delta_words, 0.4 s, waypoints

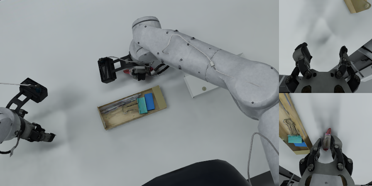R -14 1231 324, -17 98 -10, -22 6 97, 30. L -285 1132 133, 24 97 6, 86 -18 -48, 95. Camera 1259, 0 98 20, 100 0 0

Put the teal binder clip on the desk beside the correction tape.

R left 14 up 33 near 62 tipaway 0 close 1 L right 0 tipaway 0 open 1
